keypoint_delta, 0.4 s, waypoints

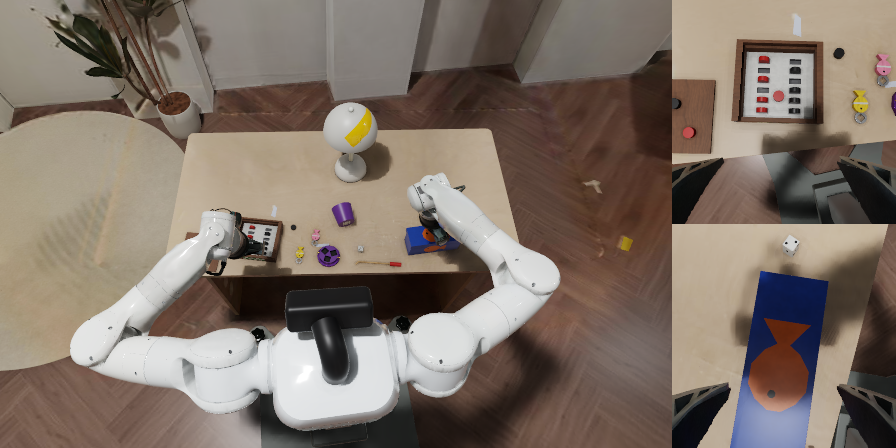R 303 1128 587, 25 96 9, 29 1 -96, 85. L -272 1074 490, 3 96 29, 100 0 -8, 84. Camera 1251, 0 88 47, 100 0 0

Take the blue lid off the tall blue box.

R508529509520501492487500485 L500500500500500500500500500
